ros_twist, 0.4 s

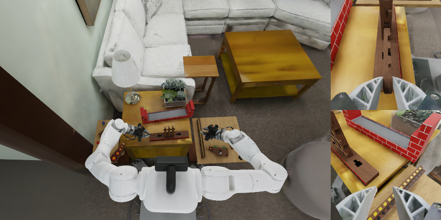R 419 -271 150, 49 55 -68, 74 -67 -1, 31. L 423 159 78, 6 -71 -71, -100 -9 1, 13. Camera -98 8 1389, 50 1 -87, 0 -100 -1

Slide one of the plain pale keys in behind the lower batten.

right_twist: {linear: {x: 0.000, y: 0.000, z: 0.000}, angular: {x: 0.00, y: 0.00, z: 0.00}}
right_gripper: {position: 0.030}
left_twist: {linear: {x: 0.002, y: -0.015, z: 0.001}, angular: {x: 0.00, y: 0.00, z: -0.01}}
left_gripper: {position: 0.000}
